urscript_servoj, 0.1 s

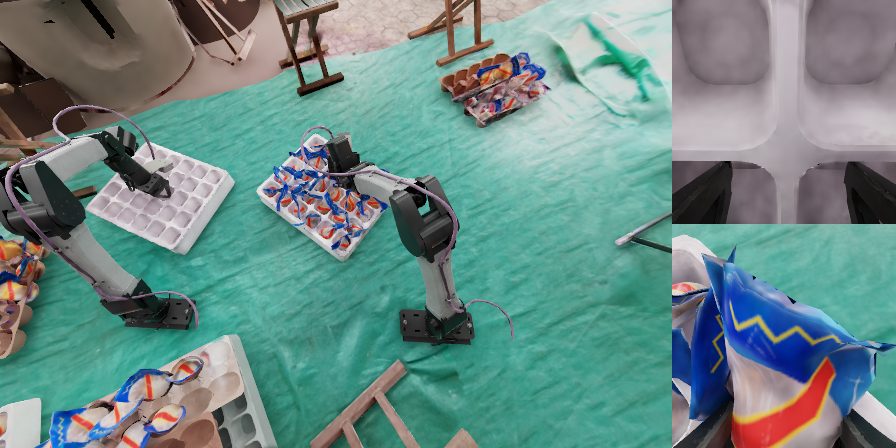R joints 34 130 91 -3 18 16, 517 -113 79, 75 14 -65, 18 -98 0, 44. L joints 16 122 91 -59 0 37, 383 512 50, 0 0 -100, -35 -94 0, 58. Camera -20 -137 788, 38 4 -92, 5 -100 -2
servoj([0.5897, 2.2670, 1.5834, -0.0607, 0.3060, 0.2716]) # right
rq_move(130) # right
servoj([0.2846, 2.1256, 1.5846, -1.0341, -0.0017, 0.6385]) # left
rq_move(89) # left

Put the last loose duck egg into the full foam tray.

servoj([0.5889, 2.2663, 1.5913, -0.0678, 0.3054, 0.2709]) # right
rq_move(44) # right
servoj([0.2846, 2.1256, 1.5846, -1.0355, -0.0017, 0.6385]) # left
rq_move(114) # left
